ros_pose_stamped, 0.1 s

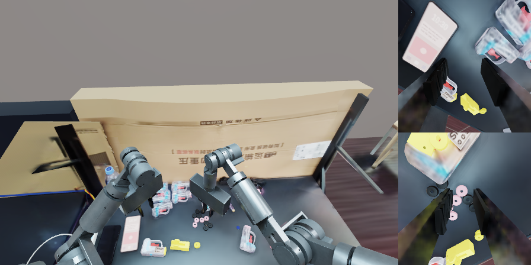R 491 -41 55, 0 0 -100, -66 -75 1, 25. L 474 208 101, 0 0 -100, 74 -67 1, 40. Base. Camera 57 1 806, 80 0 -61, 0 -100 1
right_pose: {position: {x: 0.4915, y: -0.0413, z: 0.0545}, orientation: {x: 0.937, y: -0.350, z: -0.001, w: 0.002}}
right_gripper: {position: 0.0251}
left_pose: {position: {x: 0.4736, y: 0.2076, z: 0.1012}, orientation: {x: 0.914, y: 0.405, z: 0.002, w: 0.002}}
left_gripper: {position: 0.0400}
base: {forward: 0.0000, left: 0.0000, turn_left: 0.000}

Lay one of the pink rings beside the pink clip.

right_pose: {position: {x: 0.4927, y: -0.0395, z: 0.0472}, orientation: {x: 0.936, y: -0.353, z: 0.000, w: 0.001}}
right_gripper: {position: 0.0245}
left_pose: {position: {x: 0.4737, y: 0.2076, z: 0.1014}, orientation: {x: 0.914, y: 0.405, z: 0.002, w: 0.002}}
left_gripper: {position: 0.0391}
